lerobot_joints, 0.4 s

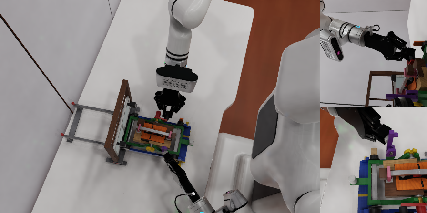R joints 57 80 26 82 102 -42 -234, 299 -57 83, -3 46 -89, 100 9 1, 13. L joints -17 -116 46 -38 77 104 104, 261 78 112, 76 -64 8, 7 -4 -100, 11. Camera 227 260 949, 11 -36 -93, -96 -29 0
{"right_j1.pos": 56.7, "right_j2.pos": 79.7, "right_j3.pos": 26.1, "right_j4.pos": 82.4, "right_j5.pos": 101.9, "right_j6.pos": -42.1, "right_j7.pos": -233.8, "right_grip.pos": 21, "left_j1.pos": -17.2, "left_j2.pos": -116.1, "left_j3.pos": 46.3, "left_j4.pos": -37.6, "left_j5.pos": 76.6, "left_j6.pos": 103.6, "left_j7.pos": 104.4, "left_grip.pos": 18}

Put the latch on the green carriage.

{"right_j1.pos": 56.7, "right_j2.pos": 79.7, "right_j3.pos": 26.1, "right_j4.pos": 82.3, "right_j5.pos": 101.9, "right_j6.pos": -42.1, "right_j7.pos": -233.8, "right_grip.pos": 18, "left_j1.pos": -17.5, "left_j2.pos": -116.5, "left_j3.pos": 46.1, "left_j4.pos": -38.2, "left_j5.pos": 76.3, "left_j6.pos": 103.4, "left_j7.pos": 105.1, "left_grip.pos": 0}
